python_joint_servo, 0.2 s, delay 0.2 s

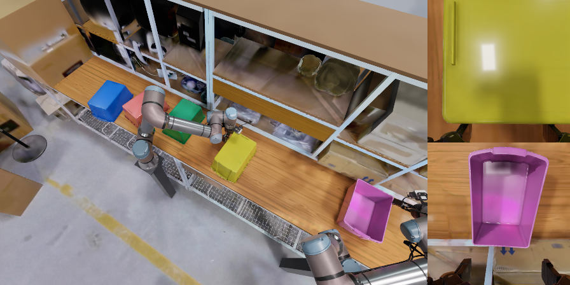R joints 45 -126 111 -95 -71 -42, 376 -766 405, 45 1 -89, 0 100 1, 87. L joints 32 -68 94 -117 -90 -144, 434 249 120, 0 0 -100, -100 7 0, 88. Camera -303 -58 1479, 41 25 -88, 51 -86 0
right.servo_j([0.781, -2.191, 1.942, -1.654, -1.236, -0.725])
right.gripper.move(0.087)
left.servo_j([0.553, -1.181, 1.646, -2.039, -1.577, -2.507])
left.gripper.move(0.088)

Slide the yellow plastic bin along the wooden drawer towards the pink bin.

right.gripper.move(0.088)
left.servo_j([0.538, -1.119, 1.554, -2.008, -1.577, -2.427])
